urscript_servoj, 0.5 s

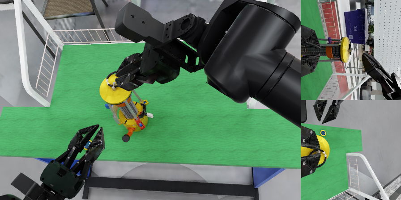R joints -77 -53 73 -112 -62 42 39, 450 -5 306, 4 76 -65, 100 -6 0, 10. L joints 13 60 -52 -142 25 1 43, 351 61 215, 90 -40 -14, -41 -91 0, 11. Camera 160 -200 874, 38 19 -91, 10 -98 -16
servoj([-1.3486, -0.9309, 1.2731, -1.9554, -1.0876, 0.7404, 0.6861]) # right
rq_move(228) # right
servoj([0.2343, 1.0480, -0.8996, -2.4865, 0.4430, 0.0092, 0.7513]) # left
rq_move(224) # left

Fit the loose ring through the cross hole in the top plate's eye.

servoj([-1.5622, -0.7200, 1.3256, -1.9161, -1.0491, 1.1295, 0.7155]) # right
rq_move(231) # right
